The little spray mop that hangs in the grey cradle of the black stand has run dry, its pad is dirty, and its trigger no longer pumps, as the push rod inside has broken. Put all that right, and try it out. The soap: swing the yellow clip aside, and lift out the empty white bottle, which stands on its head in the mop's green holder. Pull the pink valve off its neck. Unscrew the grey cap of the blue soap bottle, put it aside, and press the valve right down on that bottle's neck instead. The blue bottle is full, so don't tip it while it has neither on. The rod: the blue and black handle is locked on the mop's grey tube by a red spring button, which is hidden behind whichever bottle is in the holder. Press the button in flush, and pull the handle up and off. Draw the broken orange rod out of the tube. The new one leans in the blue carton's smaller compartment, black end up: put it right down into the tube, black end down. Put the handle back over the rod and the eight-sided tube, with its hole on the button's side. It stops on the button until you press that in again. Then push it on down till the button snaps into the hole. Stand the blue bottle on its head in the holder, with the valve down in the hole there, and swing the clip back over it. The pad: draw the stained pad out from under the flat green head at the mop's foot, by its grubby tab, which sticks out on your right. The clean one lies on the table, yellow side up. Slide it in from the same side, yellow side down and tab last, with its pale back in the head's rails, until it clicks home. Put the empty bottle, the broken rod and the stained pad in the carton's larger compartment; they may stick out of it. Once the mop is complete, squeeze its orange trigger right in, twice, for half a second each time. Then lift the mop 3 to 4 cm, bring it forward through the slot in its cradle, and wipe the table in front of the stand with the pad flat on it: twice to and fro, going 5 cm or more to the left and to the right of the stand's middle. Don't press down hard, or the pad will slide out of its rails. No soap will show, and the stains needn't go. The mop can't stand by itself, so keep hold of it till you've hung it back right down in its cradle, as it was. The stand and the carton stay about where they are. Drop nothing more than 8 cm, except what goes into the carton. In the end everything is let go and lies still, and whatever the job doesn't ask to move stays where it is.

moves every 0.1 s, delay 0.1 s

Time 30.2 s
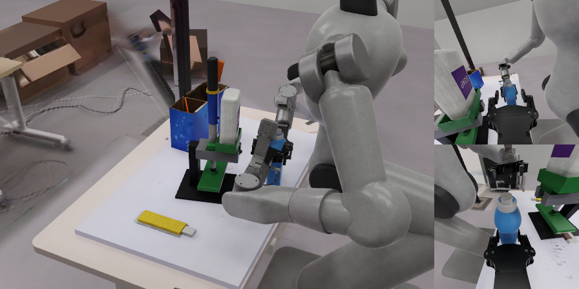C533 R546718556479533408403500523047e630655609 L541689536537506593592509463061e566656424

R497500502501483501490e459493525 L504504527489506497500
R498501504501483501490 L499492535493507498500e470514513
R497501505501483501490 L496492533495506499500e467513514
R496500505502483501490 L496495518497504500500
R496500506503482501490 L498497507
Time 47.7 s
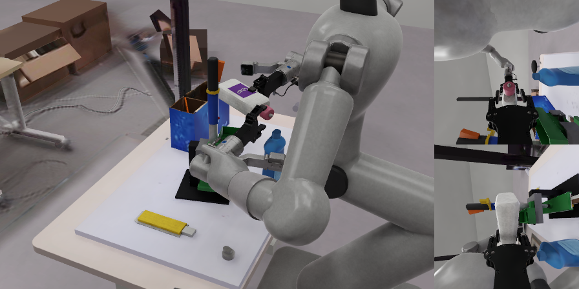C533 R526667565434508426500599511048e630612636 L534669543558489581503599511059e531652426

L505498504
L505498506
L506497507e490495501
L506497506e487492500
L505499504
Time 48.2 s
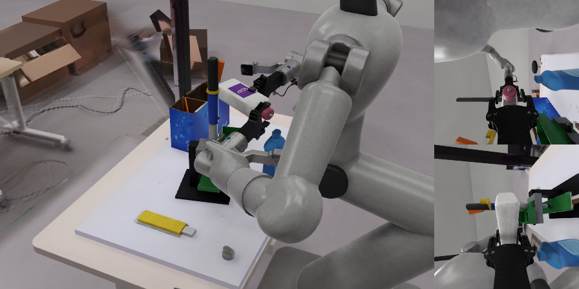C533 R526667565434508426500599511048e630612636 L536669546558489581503599511059e528651426

L504498504
L504498505
L504498505e493497501
L503497502501500500460e493495500
L501499499500501501460
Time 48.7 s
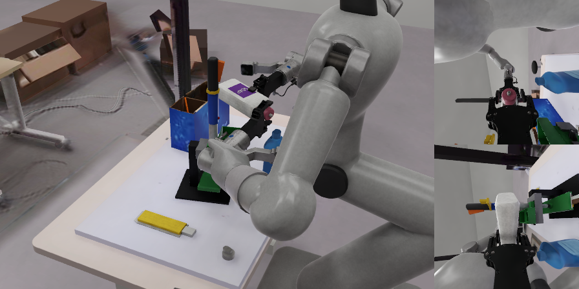C533 R526667565434508426500599511048e630612636 L538669548558489581502599511054e526650427

L501498499500501500460
L501500499500500500463
L501500499500500500463
L501500499500500500463
hold
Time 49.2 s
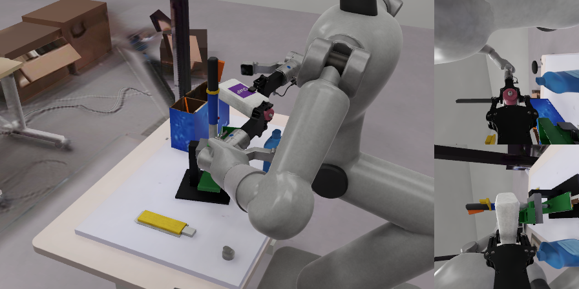C533 R526667565434509426500599511048e630613636 L538668548559489580502599512037e525649427

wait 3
R498500502 L503501497
R495499505 L505501494
R494499507 L505501493
R496500505 L503501496
R497501504 L503499497
R497501505 L504499496e495493496
